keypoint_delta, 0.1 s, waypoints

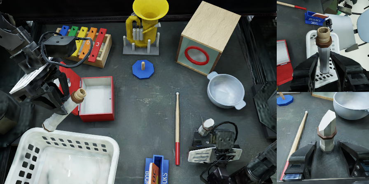R 207 749 239, -5 44 90, 100 4 4, 46. L -166 501 215, 51 71 -48, -11 -50 -86, 24. Camera 770, 0 89 45, 100 1 0

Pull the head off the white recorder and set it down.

R497494494501503499501502498 L501500500502511520497487479
